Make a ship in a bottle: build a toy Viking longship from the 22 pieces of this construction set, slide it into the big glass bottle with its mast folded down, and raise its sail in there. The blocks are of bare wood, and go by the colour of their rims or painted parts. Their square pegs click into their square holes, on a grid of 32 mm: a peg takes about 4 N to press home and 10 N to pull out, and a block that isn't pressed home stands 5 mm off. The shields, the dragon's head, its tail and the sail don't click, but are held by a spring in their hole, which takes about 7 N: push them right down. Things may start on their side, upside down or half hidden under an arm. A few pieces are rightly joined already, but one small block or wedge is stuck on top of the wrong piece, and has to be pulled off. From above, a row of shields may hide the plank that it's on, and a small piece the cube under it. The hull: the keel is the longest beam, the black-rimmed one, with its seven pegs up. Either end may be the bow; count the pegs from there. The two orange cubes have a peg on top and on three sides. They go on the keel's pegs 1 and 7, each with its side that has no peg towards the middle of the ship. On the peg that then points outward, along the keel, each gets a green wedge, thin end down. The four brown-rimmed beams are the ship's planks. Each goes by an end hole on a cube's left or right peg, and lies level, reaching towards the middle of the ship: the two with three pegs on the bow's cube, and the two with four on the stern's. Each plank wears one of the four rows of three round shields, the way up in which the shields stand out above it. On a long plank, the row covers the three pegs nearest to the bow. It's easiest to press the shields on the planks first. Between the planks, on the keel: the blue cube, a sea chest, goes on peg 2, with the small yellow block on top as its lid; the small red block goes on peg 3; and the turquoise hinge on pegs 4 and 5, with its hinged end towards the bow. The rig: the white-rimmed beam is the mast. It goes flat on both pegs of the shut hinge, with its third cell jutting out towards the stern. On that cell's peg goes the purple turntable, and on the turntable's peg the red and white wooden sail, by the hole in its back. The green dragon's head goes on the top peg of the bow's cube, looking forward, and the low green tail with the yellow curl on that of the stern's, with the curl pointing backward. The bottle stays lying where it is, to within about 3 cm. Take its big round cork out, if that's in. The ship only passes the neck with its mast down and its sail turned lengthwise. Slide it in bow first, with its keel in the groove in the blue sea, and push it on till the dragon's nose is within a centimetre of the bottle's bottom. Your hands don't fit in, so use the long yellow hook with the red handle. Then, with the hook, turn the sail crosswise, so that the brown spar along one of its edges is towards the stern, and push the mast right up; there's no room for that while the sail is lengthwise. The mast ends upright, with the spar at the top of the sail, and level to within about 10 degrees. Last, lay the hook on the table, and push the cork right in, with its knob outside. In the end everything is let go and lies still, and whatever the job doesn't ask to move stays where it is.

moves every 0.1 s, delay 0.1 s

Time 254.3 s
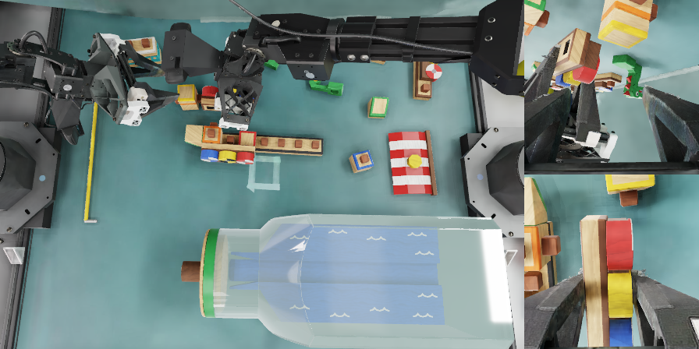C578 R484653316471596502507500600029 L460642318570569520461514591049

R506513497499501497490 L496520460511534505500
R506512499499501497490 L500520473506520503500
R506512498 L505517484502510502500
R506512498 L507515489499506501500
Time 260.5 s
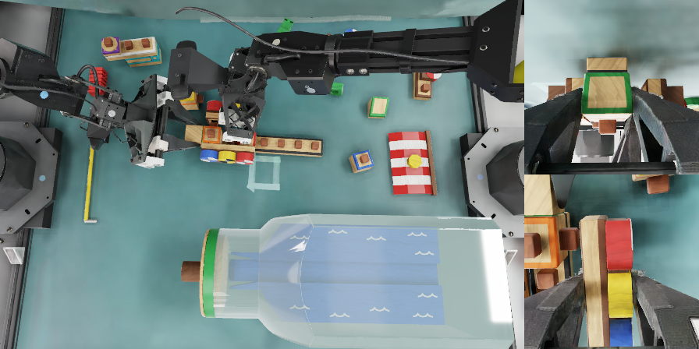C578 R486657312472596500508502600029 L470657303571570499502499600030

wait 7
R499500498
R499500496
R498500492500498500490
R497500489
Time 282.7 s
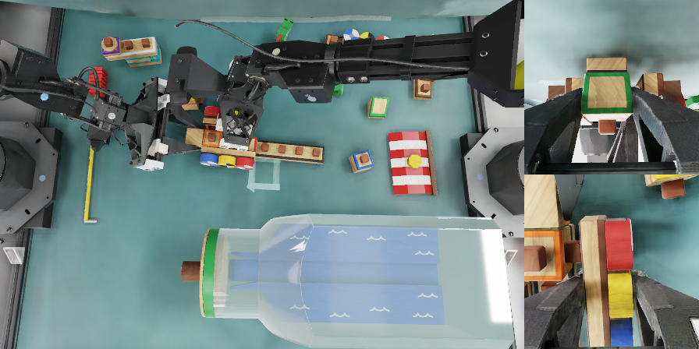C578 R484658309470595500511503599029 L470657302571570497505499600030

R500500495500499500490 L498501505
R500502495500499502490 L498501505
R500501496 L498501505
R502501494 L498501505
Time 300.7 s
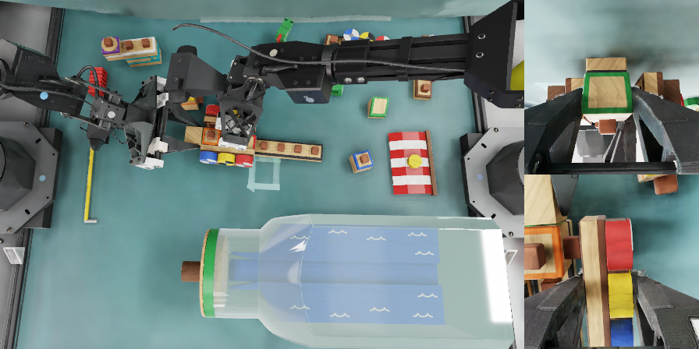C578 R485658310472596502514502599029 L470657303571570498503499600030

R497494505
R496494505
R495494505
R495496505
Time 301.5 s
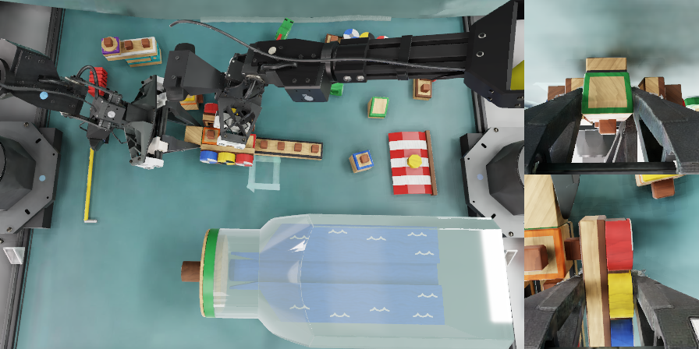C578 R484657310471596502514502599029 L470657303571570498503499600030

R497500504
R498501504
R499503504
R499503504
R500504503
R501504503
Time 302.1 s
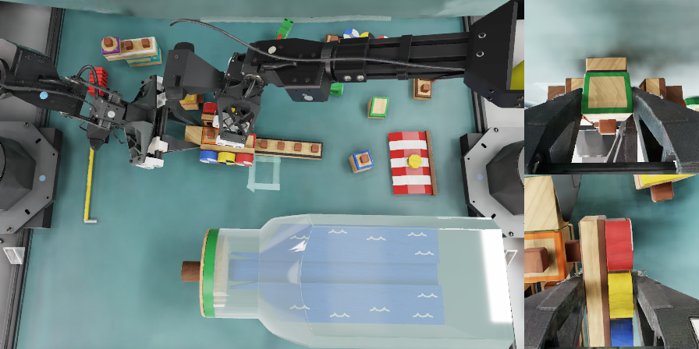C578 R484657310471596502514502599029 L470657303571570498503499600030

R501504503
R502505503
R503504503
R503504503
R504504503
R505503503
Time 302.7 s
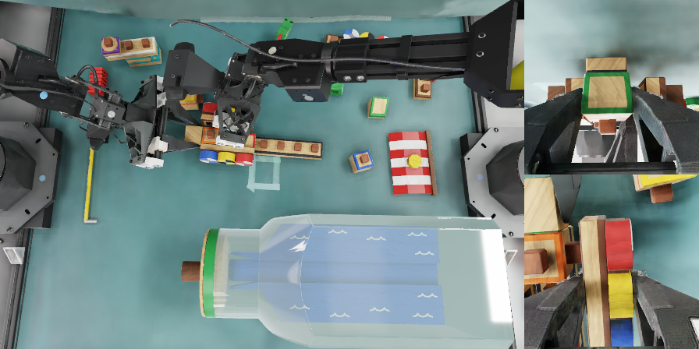C578 R484657311470595502514502599029 L470657303571570499503499600031

R505503503
R505501503
R504500504
R503498503
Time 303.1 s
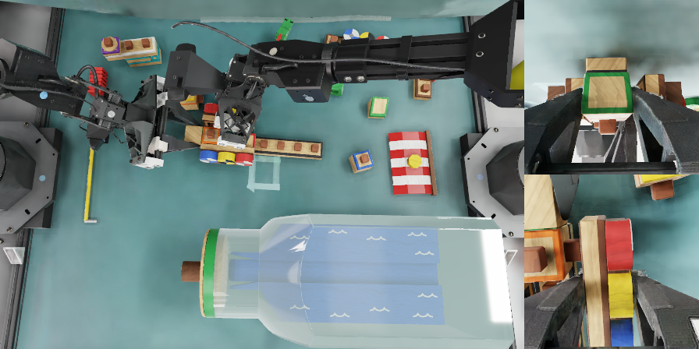C578 R484658311470596502514502599029 L470657303571570499503499600030

R504499503
R503497503
R503497503
R503497504
R502497503
R501496504
R500496504
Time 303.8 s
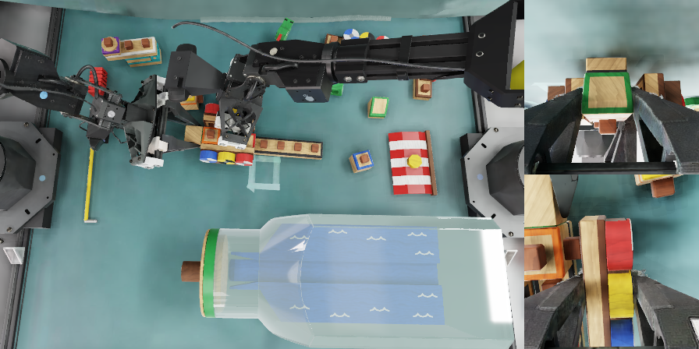C578 R485658310471596502514502599029 L470657303571570499503499600030

R499496504
R498496504
R497495504
R497496504
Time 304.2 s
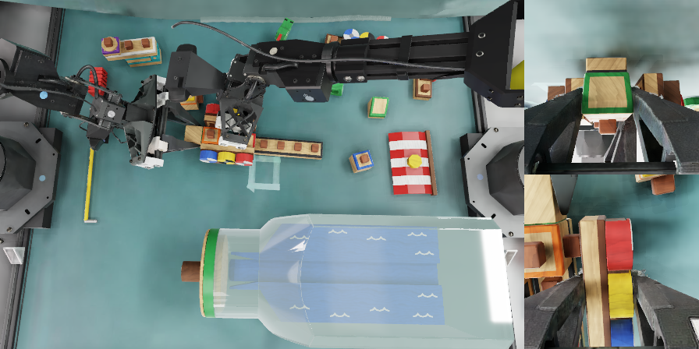C578 R485658310472596502514502599029 L470657303571570499503499600031

R496496504
R495496504
R495497503
R497500502
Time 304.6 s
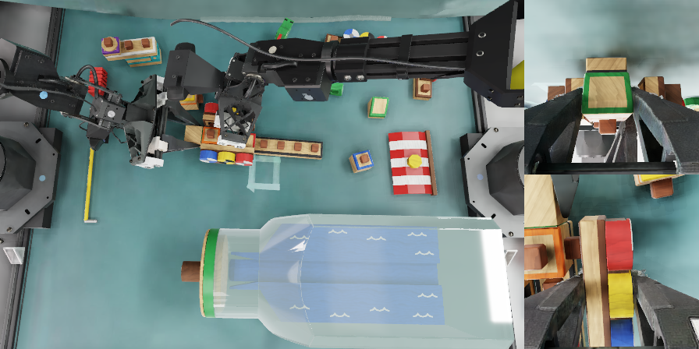C578 R484657311471596502514502599029 L470657303571570499503499600031

R499502501
R500503501
R500504500
R500504500
R502505499
R502505499
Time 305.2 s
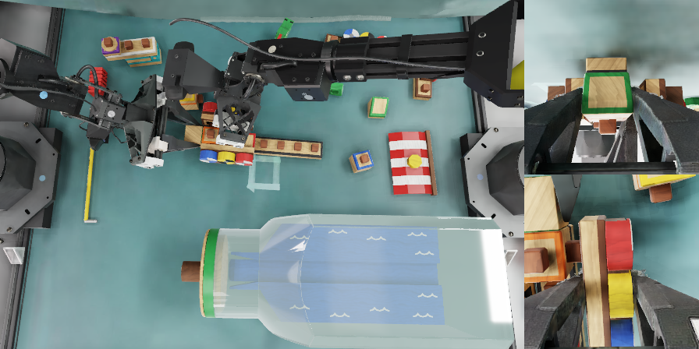C578 R484657311470596502513502599029 L470657303571570499503499600031

R502505500
R503505499
R504505499
R505505498
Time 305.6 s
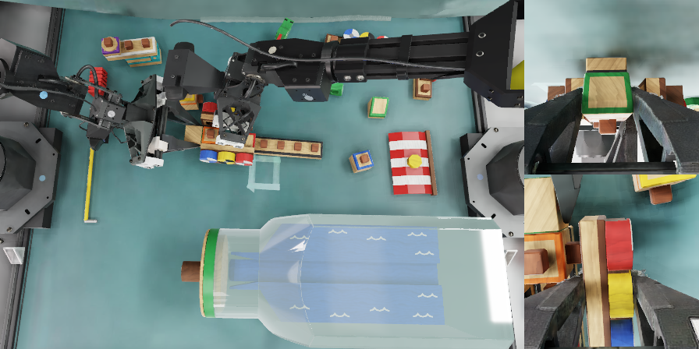C578 R484657311470595502513502599029 L470657303571570499503499600031

R504503498
R503500498
R502498498
R502498498
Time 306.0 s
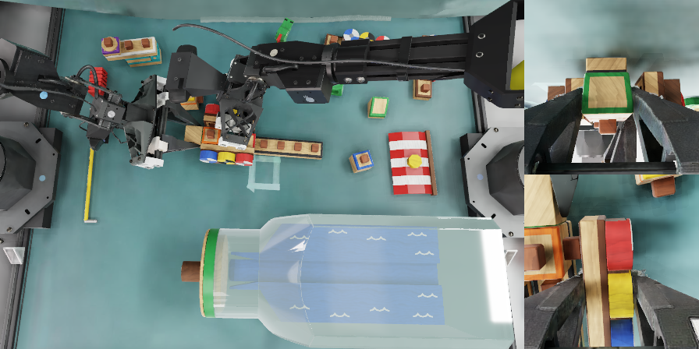C578 R485659310471596502513502599029 L470657303571570499503499600031

R501497499
R501496499
R500494499
R501494499
R500494499
R499493499
R498493499
R497492499
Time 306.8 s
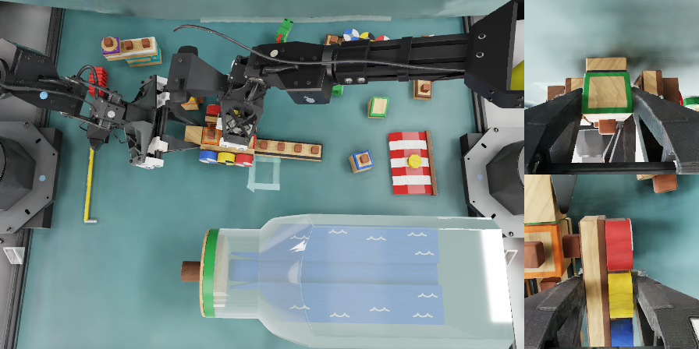C578 R485659310472596502514502599029 L470657303571570498503499600030

R496492499
R495492499
R494492499
R493492499
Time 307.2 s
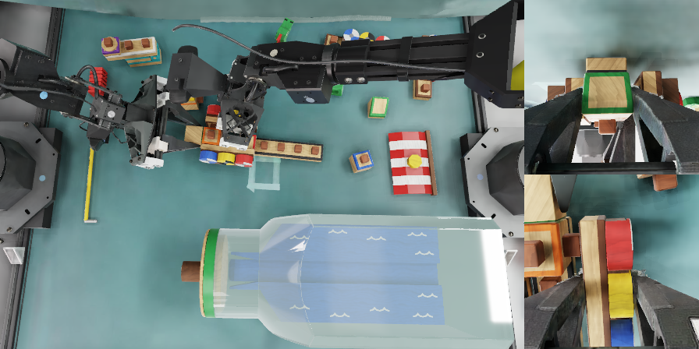C578 R485659310473596502514502599029 L470657303571570498503499600030

R492492499
R493494498
R492495498
R492496499
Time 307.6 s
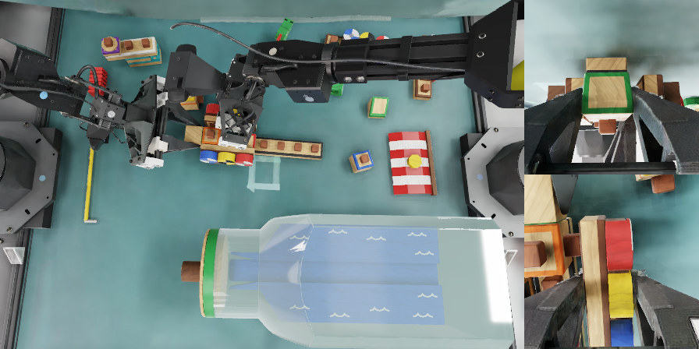C578 R485658310473596502514502599029 L470657303571570498503499600030

R492496499
R494499498
R496501498
R496502498
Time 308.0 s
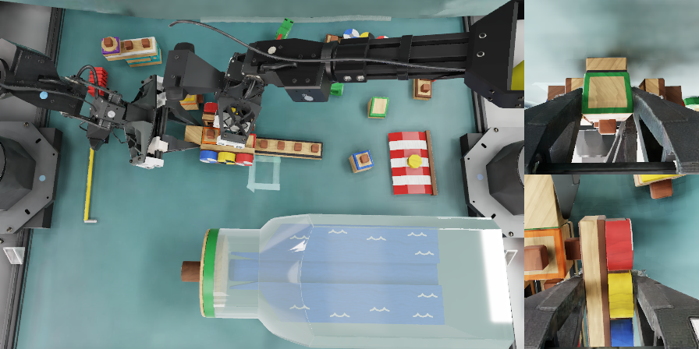C578 R484657311471596502514502599029 L470657303571570499503499600030

R497502498
R497503498
R498503498
R498504498
R499504498
R500504498
R500504498
R501504498
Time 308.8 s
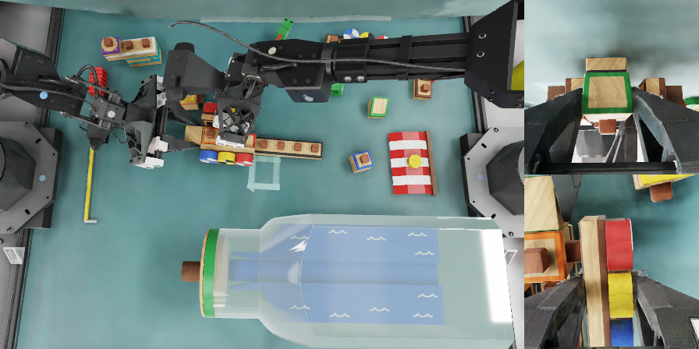C578 R484657311471596503514502599029 L470657303571570499503499600031

R502504497
R502502498
R502501498
R502500499
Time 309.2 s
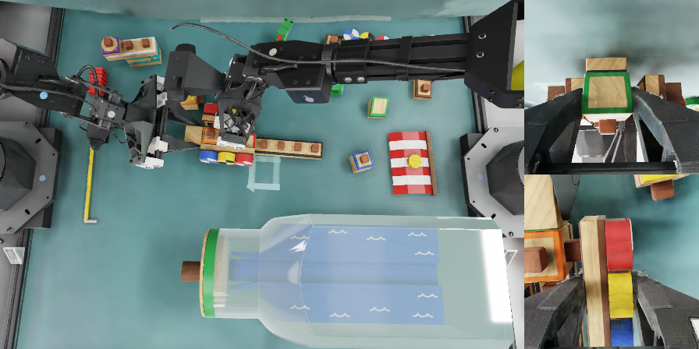C578 R484658310471596502514502599029 L470657303571570498503499600031

R501499499
R501498499
R500497500
R501497500
R500496500
R499496500
R500500500
hold
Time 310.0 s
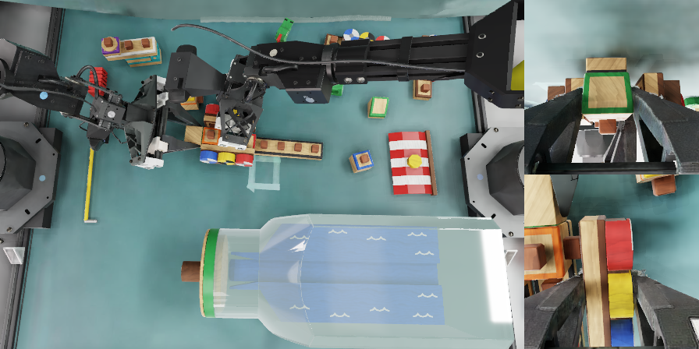C578 R485658310471596502514502599029 L470657303571570498503499600030

hold
R499498500
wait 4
R500498499
hold
R500499503
R500498506
R500499505
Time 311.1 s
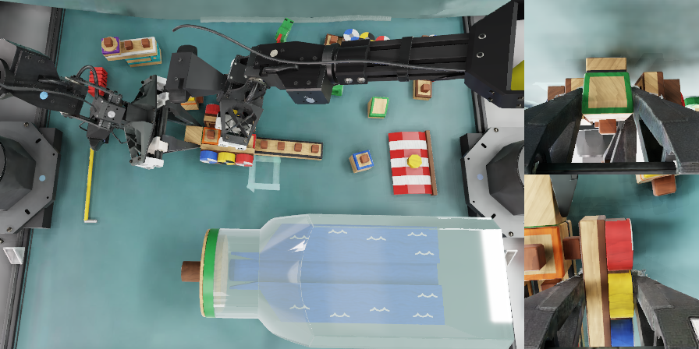C578 R485658310471596502514502599029 L470657303571570498503499600030

R500499505
R501496505500499500490
R502494505500497501490
R502495504
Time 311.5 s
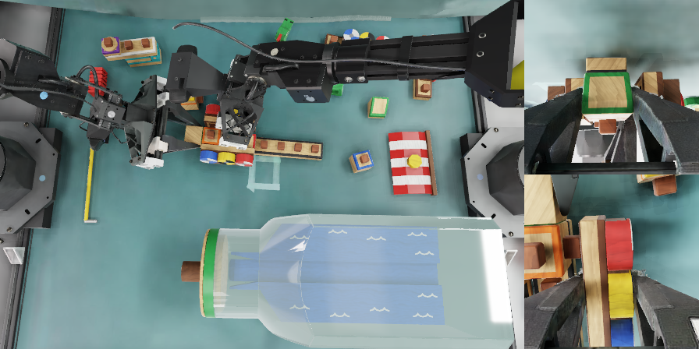C578 R485658310471596501512502599029 L470657303571570498503499600031

R501494504
R500496504
R500497504
R501498505
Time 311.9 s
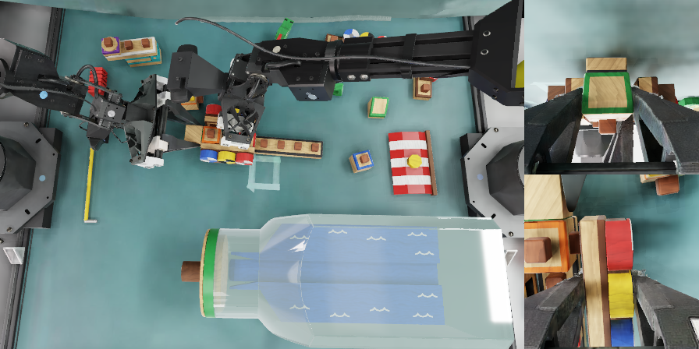C578 R485658310470596500511503599029 L470657303571570499502499600030

R501498505
R501498505
R501498505
R500497504
R501499505
R500498504
R501499504
R500499503
R500498503
R501499503
R500499503
R500499502
hold
hold
R499499502
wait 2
R500500505
R500499509
R500499508
R500499508
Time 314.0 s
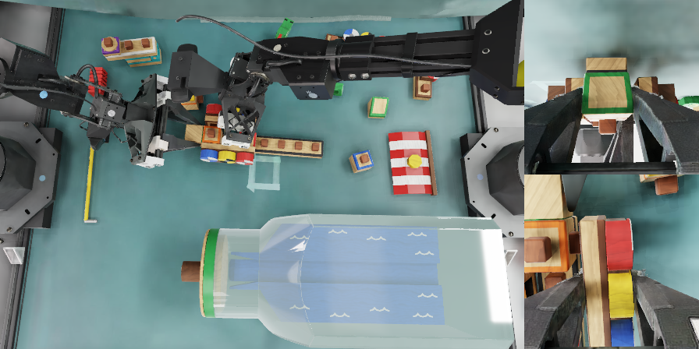C578 R485657310470596500510503600028 L470657303571570499502499600030

R496498506
R492497503501500501490
R493501497
R496504494
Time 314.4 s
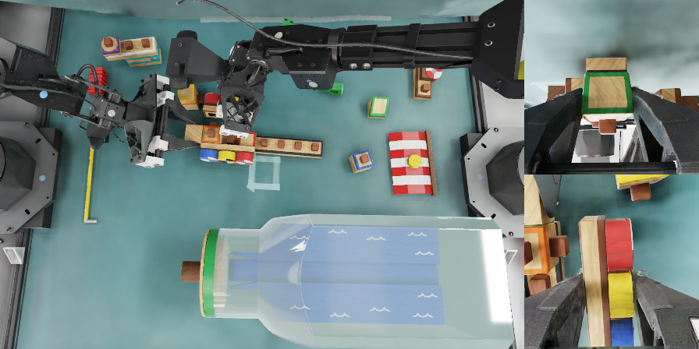C578 R484655314469595502511502599028 L470657303571570499502499600031

R497507492
R497507492
R498508493
R499508493
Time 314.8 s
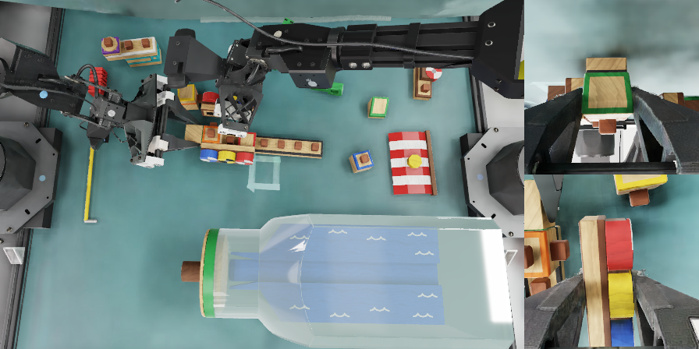C578 R484654314468595502511502599028 L470657303571570499503499600031

R500508494
R501508497
R501505499
R500502500
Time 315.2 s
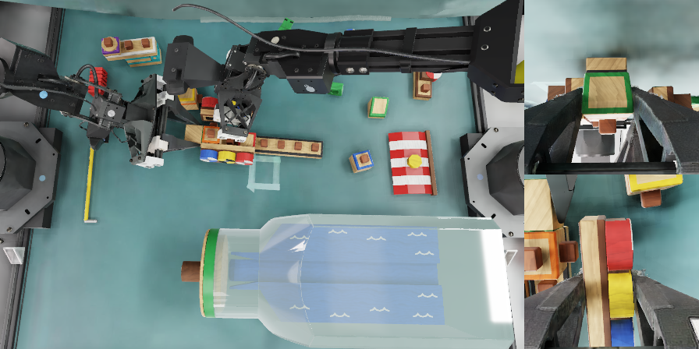C578 R483655313469595501510502600028 L470657303571570499503499600031

hold
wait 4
R503502499500499500490
R505504498499498499490
R505504499
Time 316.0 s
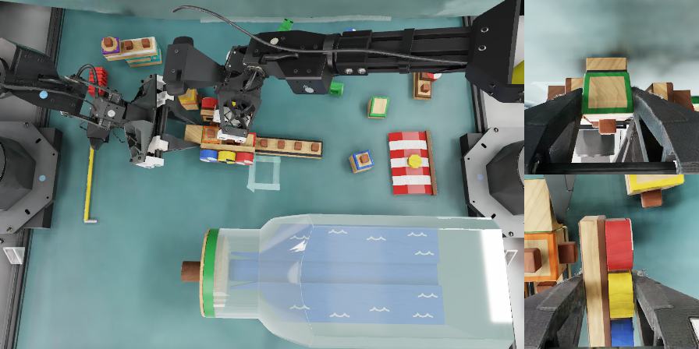C578 R483656312469595501510502599028 L470657303571570499503499600031

R504502500
R505503500
R505502500
R504502501
R504502501
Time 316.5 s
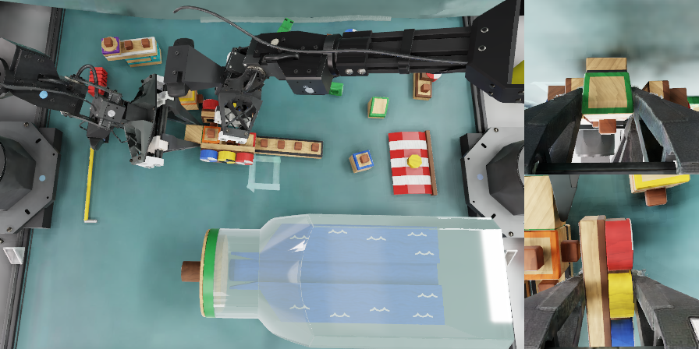C578 R484656312469595500509503600028 L470657303571570499503499600031

R503501501
R502500501
R500498501
hold
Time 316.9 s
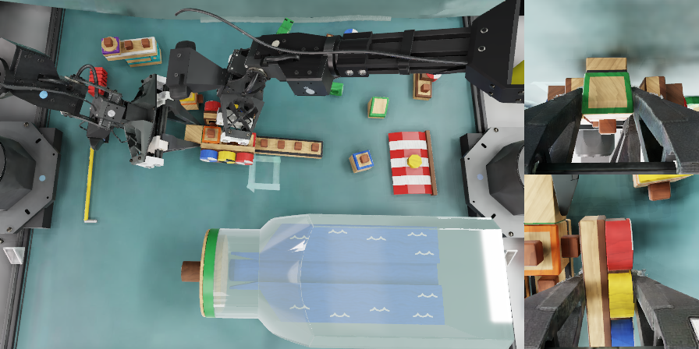C578 R485657312470595500508503600028 L470657303571570499503499600031

R500498501
hold
R499498501
R499497501
R499497501
R499497501
R499497501
R499498500
R499497500
R499498500
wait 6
R499499499
R499500497500499500490
R498500493
R497500489500498500490
R497500489
R497500491
R498501493
R499502493
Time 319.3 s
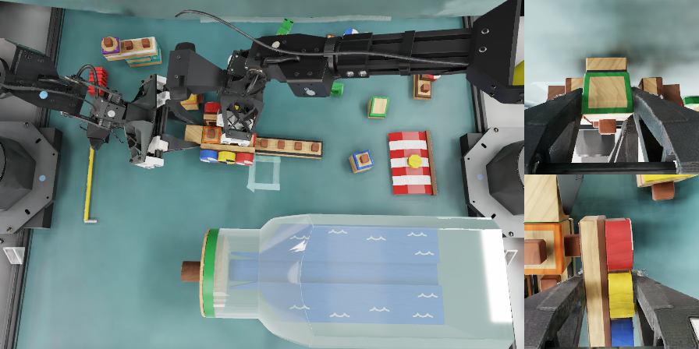C578 R485657311470595500508502600028 L470657303571570499503499600031

R499502493
R499503493
R499503493
R499504493
R499502492
R500504491500498499490
R500503491
R500503492
R499503492
